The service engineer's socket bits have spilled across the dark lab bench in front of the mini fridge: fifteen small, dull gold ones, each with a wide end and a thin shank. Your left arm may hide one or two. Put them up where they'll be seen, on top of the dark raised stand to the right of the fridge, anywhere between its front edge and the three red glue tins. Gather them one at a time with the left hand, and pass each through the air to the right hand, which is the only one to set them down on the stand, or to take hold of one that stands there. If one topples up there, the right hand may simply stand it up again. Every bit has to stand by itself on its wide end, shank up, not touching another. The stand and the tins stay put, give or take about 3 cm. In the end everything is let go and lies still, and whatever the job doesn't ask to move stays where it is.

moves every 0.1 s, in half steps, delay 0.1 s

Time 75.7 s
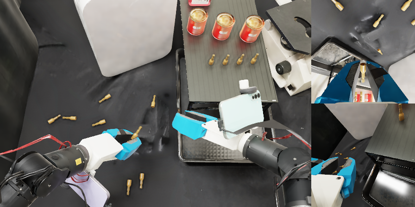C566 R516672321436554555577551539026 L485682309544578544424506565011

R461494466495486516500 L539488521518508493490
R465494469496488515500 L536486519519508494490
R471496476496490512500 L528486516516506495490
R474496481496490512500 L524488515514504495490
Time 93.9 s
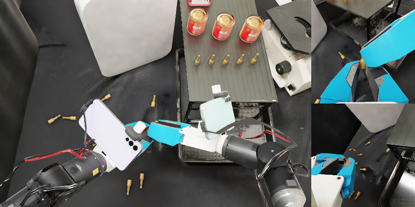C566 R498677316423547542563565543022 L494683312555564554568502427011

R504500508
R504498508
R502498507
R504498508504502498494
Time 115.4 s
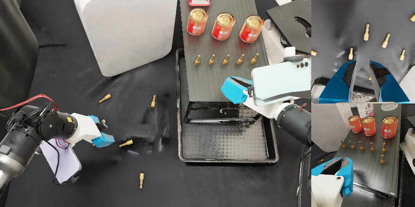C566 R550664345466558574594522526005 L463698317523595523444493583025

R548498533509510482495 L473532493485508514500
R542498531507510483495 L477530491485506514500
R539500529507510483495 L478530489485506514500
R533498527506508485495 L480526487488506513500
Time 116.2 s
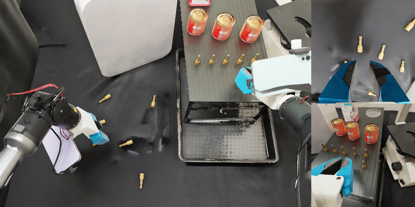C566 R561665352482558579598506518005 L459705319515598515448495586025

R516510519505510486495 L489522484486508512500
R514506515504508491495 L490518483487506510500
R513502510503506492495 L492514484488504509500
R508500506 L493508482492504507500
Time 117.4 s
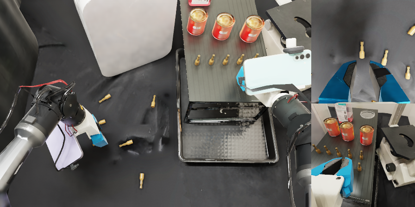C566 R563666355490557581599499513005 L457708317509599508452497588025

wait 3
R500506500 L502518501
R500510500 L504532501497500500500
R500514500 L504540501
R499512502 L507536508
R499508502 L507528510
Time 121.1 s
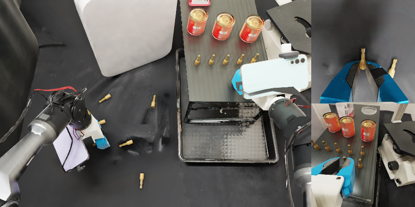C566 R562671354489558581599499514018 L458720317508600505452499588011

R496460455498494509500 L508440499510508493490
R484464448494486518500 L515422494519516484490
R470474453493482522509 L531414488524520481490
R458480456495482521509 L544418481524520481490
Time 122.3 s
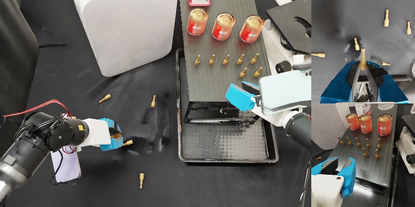C566 R553665339466558574594521527026 L473693313528592528480478595011

R434502451494486518500 L508488503549628538490
R434502451494486518500 L509488504550632540490
R433502453493486517500 L506488505549632541490
R433504453494486515500 L505488506549632541490
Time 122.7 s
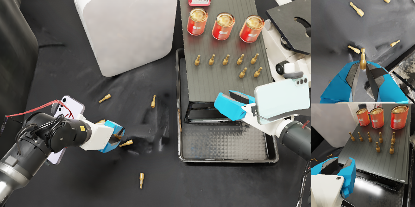C566 R544666333456557569590530532026 L474693311530591528551460576011

R432504454493488517500 L504488508549632541490
R427506454493486517500 L504492505549632541490
R424506454491486518500 L502494504549632544490
R426506455491486518500 L502494504549632544490
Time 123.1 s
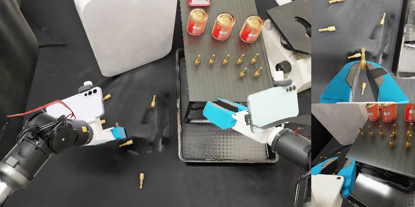C566 R536667327449556565586537536026 L474693311531591528593465509011

R428506456491486518500 L500494503549632544490
R431506459491488518500 L523474499544594525490
R434506461493488517500 L545456496537556507490
R445504467492490514500 L552450496526524495490
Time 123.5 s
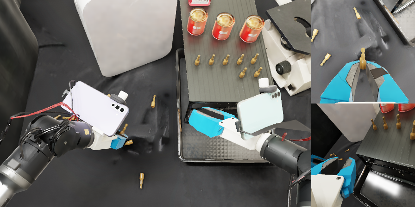C566 R526670322440554559580545539026 L475692310532590528582488444011

R445504470492488514500 L557448500527516490490
R447504471492488514500 L554454500526512489490
R451504472492490514500 L545460503523510489490
R455506474492490514500 L539470504522508491490
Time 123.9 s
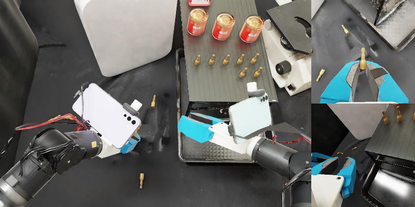C566 R518671318434552555575551542026 L484686310540585536575493434011

R455508477492490514500 L534476508522506491490
R458508479492490514500 L531480508519506491490
R464508481492490511500 L526480509519506491490
R474508485494492508500 L520480507515504494490
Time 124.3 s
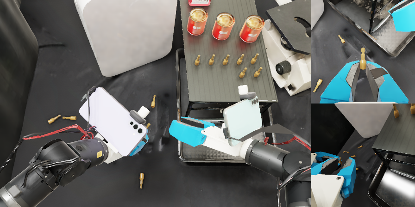C566 R513671316429549550570557543026 L490684310544580541572496430011

R475506487494492508500 L516484509515504494490
R474508485493492510500 L514488511515504494490
R472508484491492508500 L514490511515504494490
R470508483491490508500 L516490512515504494490
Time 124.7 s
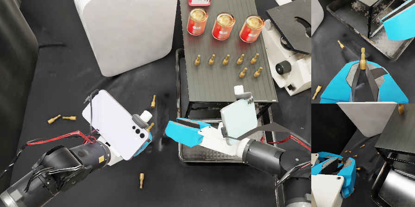C566 R510672315427548548567559544026 L492684311547576545570499429011

R475506484491492508500 L514488511513504492490
R482504487494494508500 L510486507509504494490
R485502486495494506500 L506484505508502496490
R485502486496494505500 L504484505507502498490
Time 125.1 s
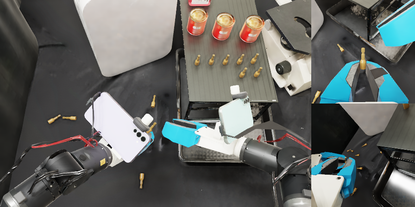C566 R508673315425547546565562544026 L494685312548574547569501427011

R488502486495494504500 L502484504505500496490
R490502487495496504500 L503484502505500496490
R490502490 L503488502
R493502492 L502494501
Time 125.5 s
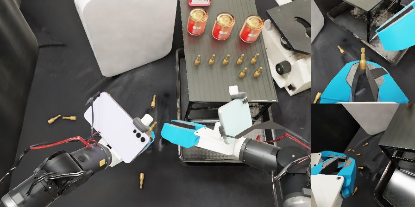C566 R507673314423547544564563544026 L494684312550572548569501427011

R495500496
hold
hold
hold
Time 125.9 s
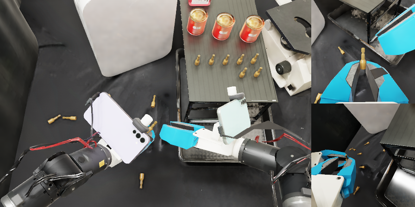C566 R506673313423547543563564544026 L494684312550572549569502427011

hold
R481510509
R461518516
R458524523
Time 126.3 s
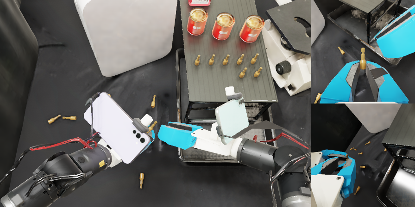C566 R504674313422546542562565544026 L494684312550572549569502427011

R467524528
R485516524504504498494
R498508516504504498494
R503504510
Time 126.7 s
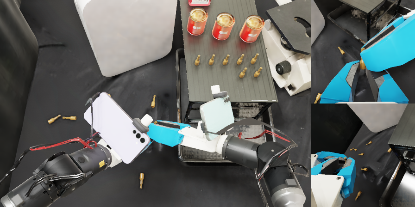C566 R498677315421546541562565544022 L494684312550572549569502427011

R504504508
R507504508
R505504506
R505502506502502497494
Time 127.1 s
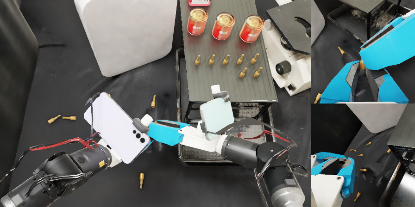C566 R498677316422546542562565544021 L494684312550572549569502427011

R504500505502500497494
R502500501
hold
hold
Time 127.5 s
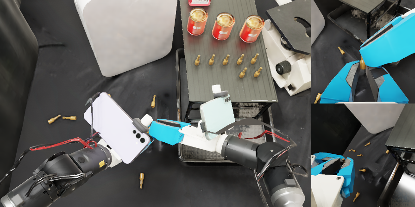C566 R498677317423546543563564544015 L494684312550572549569502427011

hold
R500500500501500498484
R500498500500500500484
R502498501500500500494
R502498501500500500495
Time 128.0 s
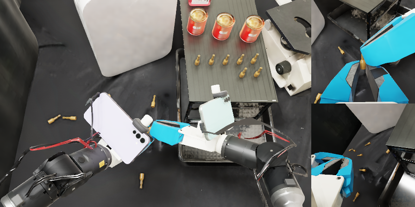C566 R498677317422547543563564544005 L494684312550572549569502427011

R500498500500500500495
L500500500500500500516
L500500500500500500516
L500500500500500500512
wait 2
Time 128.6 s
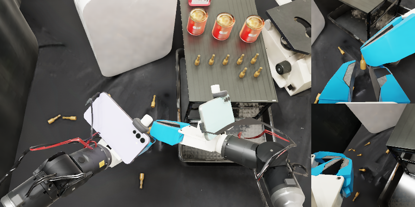C566 R498678316423547543563564545005 L494684312550572549569502427026

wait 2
R509490502 L490486493
R517482500 L480474483
R532472511505508494495 L485474484491494498500
R541466518511514486495 L494480488482486497500
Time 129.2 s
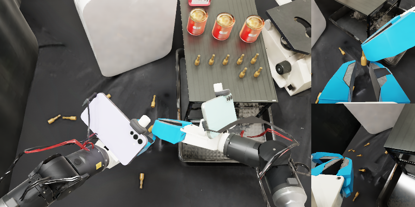C566 R500676317423547543564564544005 L493681311550571549569502427026

R551464528514516481495 L502496487475480497500
R560466540515520479495 L503512482471476496500
R568472546514520478495 L500532473468476499500
R570476547513520480495 L497542468468476499500
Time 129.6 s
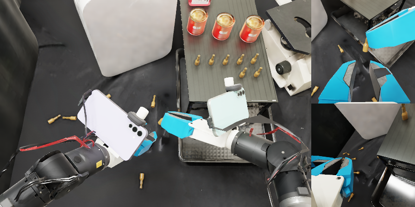C566 R507671321431551551572555543005 L494677309549573547575491435026

R573478546511518481495 L496548462470476500500
R573478546511518481495 L493554460473476500500
R573480546511516481495 L488556459474476501500
R572482548511516481495 L484562458476476502500
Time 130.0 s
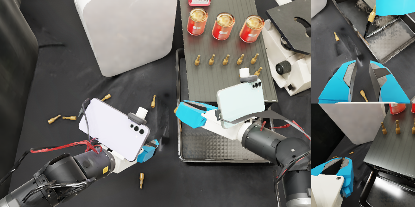C566 R518667328441555560581544539005 L495682304546578543583481447026

R573486549510516483495 L482564457476478505500
R574492552509516482495 L481562459478478503500
R574496552509516482495 L478560459478480503500
R575496553509516482495 L477560461479480505500
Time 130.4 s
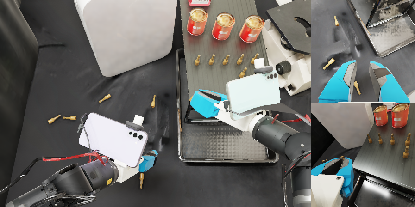C566 R528664334451556566587535535005 L494689298542582540588475459026

R575496553510518480495 L477558461480480503500
R577496554508518479495 L477556461480480503500
R577498554509518477495 L476554462482478501500
R571500552508518479495 L479546465484480501500
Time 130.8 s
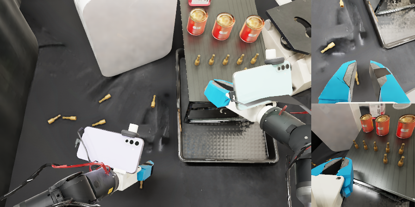C566 R538663342462558572592524530005 L491697291537586535592472472026

R555502540507514483495 L483532475487484500500
R545504536507514483495 L486524482490486500500
R539504534507514483495 L487522483492488501500
R535502533507512483495 L486524482492488501500
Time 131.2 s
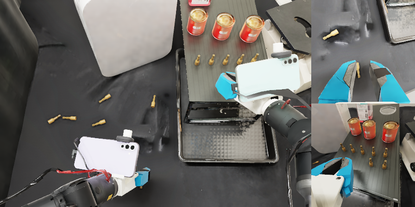C566 R546664347473559576596514524005 L489702288534588533594470482026

R533502529508512486495 L486522485492490501500
R528500526506510489495 L487518488494492501500
R522502524506510489495 L488516489494492501500
R516506522506508489495 L490516487493492500500
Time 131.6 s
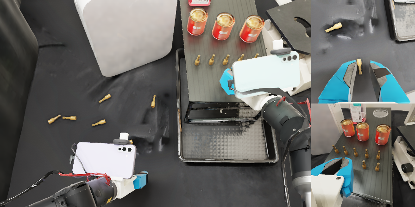C566 R550665351480558579598508519005 L487704286533589532595470487026

R515506521507508488495 L487516488492490501500
R515508521507510488495 L487518488492490501500
R513510517506508489495 L488516489493490500500
R512506511503506492495 L490514490494494501500
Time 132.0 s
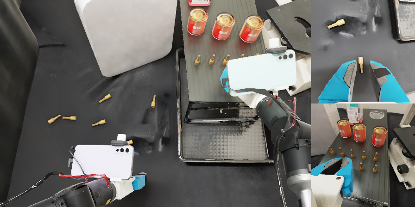C566 R551665353487558581599502515005 L486706285532590531595470491026

R508504509504504495495 L494508491494496501500
R507500508 L496506492
R507500508 L498504493
R506500505 L496504495
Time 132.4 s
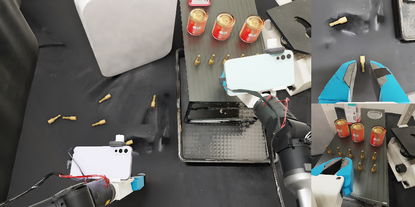C566 R552666354489557581599500513005 L486707284531590531595470493026

R505502504 L496504495
R503502502 L496504495
L496504499
L496502499
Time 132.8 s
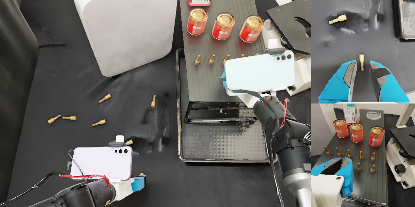C566 R552666354490557582599500512005 L486707283532590530595469494026

L496502499
L496502499
L497502500
hold
hold
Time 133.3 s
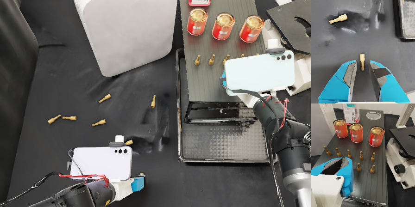C566 R552666354490557582599500512005 L486707283531590530595469494026

hold
R500506500 L507518508493500512500
R500510500 L514530515485500524500
R500510500 L515528514486500522500
R500508500 L511530508486502519500
R498506499 L506530505486502519500
